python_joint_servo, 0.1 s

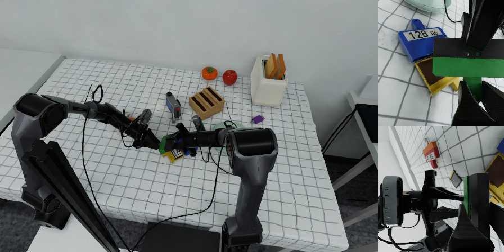R joints 14 107 -46 92 54 -37, 295 -35 79, 11 87 -49, -30 -44 -85, 32. L joints -16 114 -58 -74 61 109, 282 24 62, -14 -82 -55, -93 -8 37, 20. Camera -158 -172 766, 61 9 -78, 16 -99 1
right.servo_j([0.253, 1.863, -0.798, 1.613, 0.941, -0.638])
right.gripper.move(0.032)
left.servo_j([-0.274, 1.986, -1.006, -1.284, 1.065, 1.907])
left.gripper.move(0.020)

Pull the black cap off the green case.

right.servo_j([0.253, 1.865, -0.798, 1.613, 0.941, -0.638])
left.gripper.move(0.000)
